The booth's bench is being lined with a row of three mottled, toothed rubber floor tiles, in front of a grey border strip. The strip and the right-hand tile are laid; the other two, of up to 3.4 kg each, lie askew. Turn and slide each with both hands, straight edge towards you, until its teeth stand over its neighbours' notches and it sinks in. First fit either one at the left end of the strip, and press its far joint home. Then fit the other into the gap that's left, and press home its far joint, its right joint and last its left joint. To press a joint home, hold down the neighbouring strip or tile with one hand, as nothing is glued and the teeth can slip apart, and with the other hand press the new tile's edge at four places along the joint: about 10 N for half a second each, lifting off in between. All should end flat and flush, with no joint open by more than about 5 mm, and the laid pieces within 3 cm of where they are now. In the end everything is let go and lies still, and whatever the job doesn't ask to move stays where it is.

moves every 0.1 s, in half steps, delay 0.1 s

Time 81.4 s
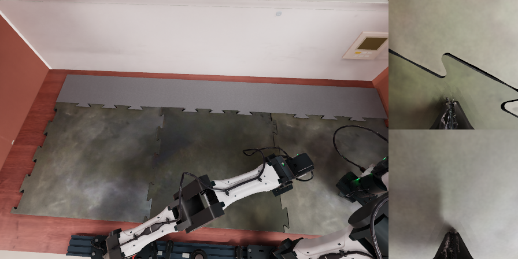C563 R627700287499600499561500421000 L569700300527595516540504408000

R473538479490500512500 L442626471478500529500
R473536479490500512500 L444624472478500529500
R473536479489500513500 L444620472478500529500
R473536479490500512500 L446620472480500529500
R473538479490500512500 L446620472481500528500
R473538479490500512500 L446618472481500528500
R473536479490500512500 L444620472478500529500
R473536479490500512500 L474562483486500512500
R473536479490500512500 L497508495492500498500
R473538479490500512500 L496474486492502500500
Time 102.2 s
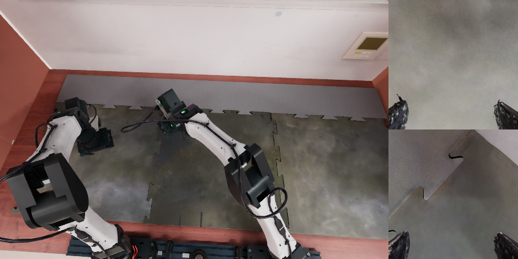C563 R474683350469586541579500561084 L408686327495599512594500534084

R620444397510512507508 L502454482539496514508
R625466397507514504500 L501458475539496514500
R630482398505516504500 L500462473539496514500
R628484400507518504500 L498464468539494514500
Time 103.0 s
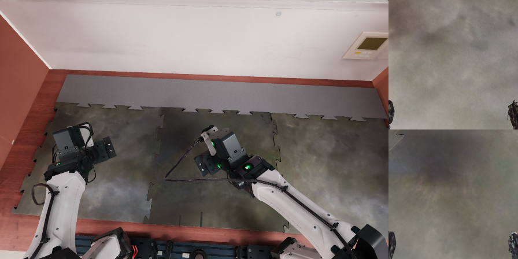C563 R510670315465577553584500555092 L410672318479580556593500536092

R556512461499506497500 L496496478506498502500
R546516468495504496500 L497500482
R529516482495504496500 L495502488
R518516489495502496500 L497508491
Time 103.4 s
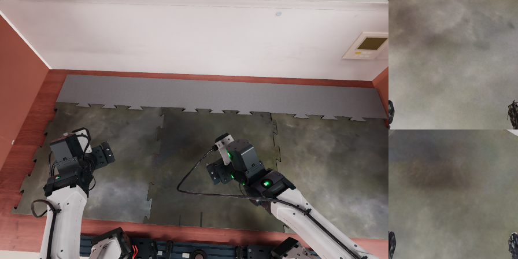C563 R516669310466577555585500553092 L409670315476578558593500537092

R513518493495502496500 L497510495
R513518493495502496500 L497512495
R513518493495502496500 L497512495
R513518493495502496500 L497510495
R510514495 L499508497
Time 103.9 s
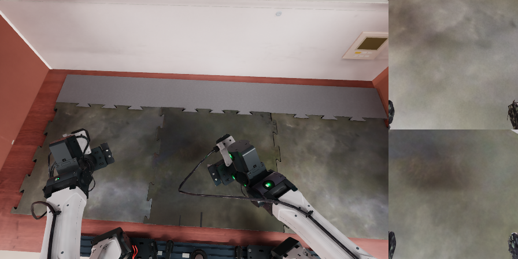C563 R517670310467577554585500553092 L409670315476578558593500538092

R507508498 L500506500
R504504499 L500504500
hold
hold
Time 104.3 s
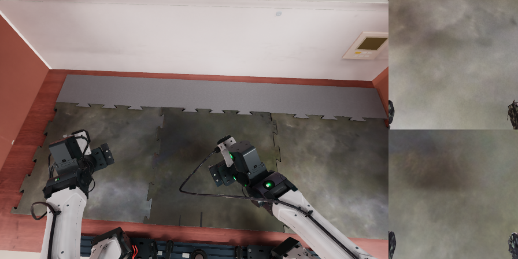C563 R518671309468578553585499552092 L409671315477578558593500537092

hold
hold
hold
hold
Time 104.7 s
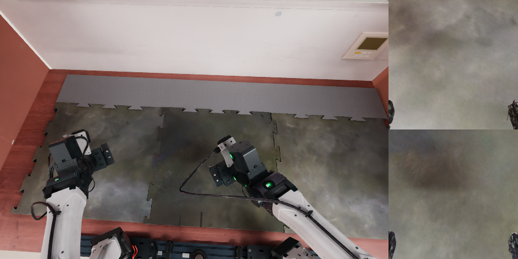C563 R518671309468578553585499552092 L409671315477579557593500537092

hold
hold
hold
hold
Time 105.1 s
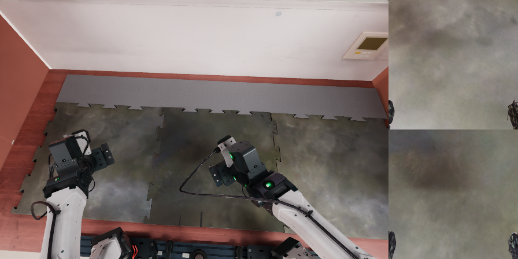C563 R518671309468578553585499552092 L409671315477579557593500537092

hold
hold
hold
hold
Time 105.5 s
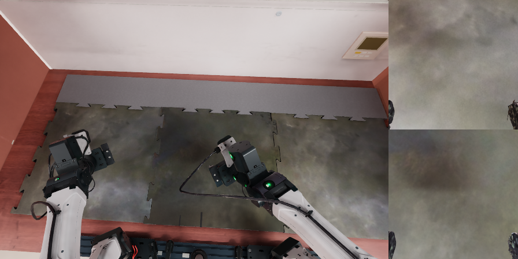C563 R518671309468578553585499552092 L409671315477579557593500537092

done
